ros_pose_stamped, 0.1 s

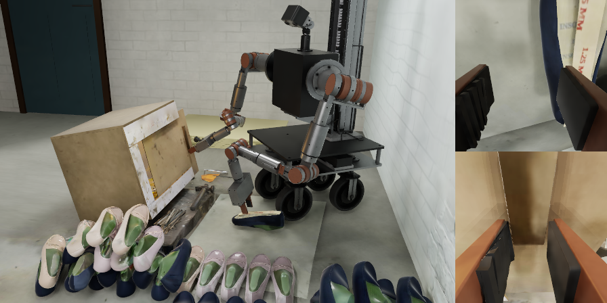R 414 -356 256, 66 -52 -54, -62 -79 1, 22. L 305 176 144, -27 3 -96, -72 -67 18, 43. Camera 945 1679 1012, -32 -88 -34, -94 34 0
right_pose: {position: {x: 0.4136, y: -0.3561, z: 0.2556}, orientation: {x: 0.831, y: -0.284, z: 0.450, w: 0.162}}
right_gripper: {position: 0.0215}
left_pose: {position: {x: 0.3052, y: 0.1760, z: 0.1437}, orientation: {x: 0.904, y: -0.404, z: -0.131, w: 0.043}}
left_gripper: {position: 0.0434}

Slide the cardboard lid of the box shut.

right_pose: {position: {x: 0.4492, y: -0.3110, z: 0.2589}, orientation: {x: 0.837, y: -0.288, z: 0.439, w: 0.154}}
right_gripper: {position: 0.0150}
left_pose: {position: {x: 0.3233, y: 0.1889, z: 0.1498}, orientation: {x: 0.905, y: -0.402, z: -0.129, w: 0.062}}
